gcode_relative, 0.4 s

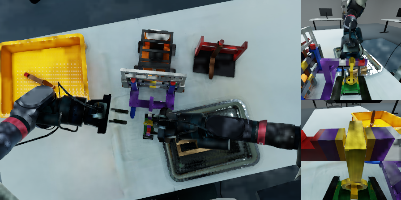R 267 7 103, 25 87 -42, 96 -27 0, 47. L 295 85 210, -30 -94 -18, -95 30 0, 22. Camera 172 24 992, 20 -4 -98, -19 -98 0

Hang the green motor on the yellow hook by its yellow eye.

T1 G91 G1 X-6.1 Y-20.3 Z11.2 A0.0 B0.0 C0.0 S47.8
T2 G91 G1 X0.0 Y0.0 Z0.0 A0.0 B0.0 C0.0 S22.1
